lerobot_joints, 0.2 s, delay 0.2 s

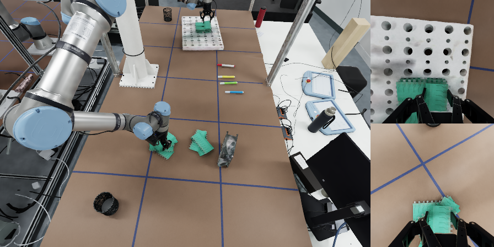R joints 36 -116 108 -54 118 181, 248 -627 34, -12 -11 -99, -83 55 4, 65. L joints -70 -90 -78 -130 -135 -132, 509 715 79, 8 -10 -99, 99 11 7, 60. Camera 419 -1140 1004, -3 57 -82, 100 7 1
{"right_j1.pos": 35.8, "right_j2.pos": -115.7, "right_j3.pos": 108.3, "right_j4.pos": -53.9, "right_j5.pos": 117.6, "right_j6.pos": 180.8, "right_grip.pos": 74, "left_j1.pos": -70.5, "left_j2.pos": -89.9, "left_j3.pos": -78.4, "left_j4.pos": -130.3, "left_j5.pos": -135.0, "left_j6.pos": -132.4, "left_grip.pos": 68}

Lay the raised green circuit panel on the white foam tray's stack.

{"right_j1.pos": 35.5, "right_j2.pos": -115.6, "right_j3.pos": 108.2, "right_j4.pos": -53.8, "right_j5.pos": 117.4, "right_j6.pos": 181.0, "right_grip.pos": 74, "left_j1.pos": -70.4, "left_j2.pos": -90.1, "left_j3.pos": -78.2, "left_j4.pos": -130.3, "left_j5.pos": -135.0, "left_j6.pos": -132.5, "left_grip.pos": 83}
